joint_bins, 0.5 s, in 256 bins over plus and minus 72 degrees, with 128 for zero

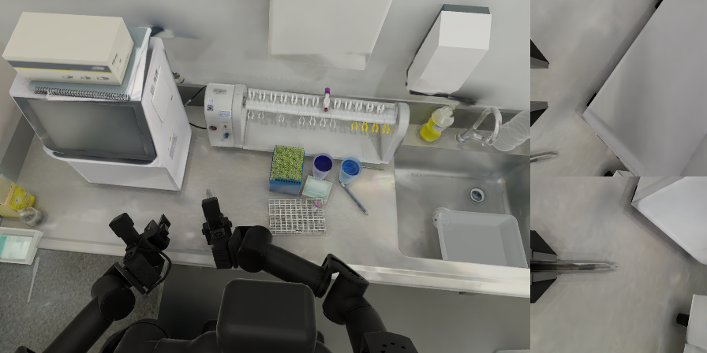R joints -35 0 69 -89 -74 35 -66, 411 190 19, 65 28 -71, 38 -93 -1, 11. L joints 48 53 16 -142 90 6 52, 357 342 88, 76 11 -64, 42 -83 36, 32. Camera 62 6 1159, 41 3 -91, 9 -100 1

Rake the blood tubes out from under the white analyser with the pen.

126 122 130 113 119 128 116 72 114 137 116 126 127 135 148 72
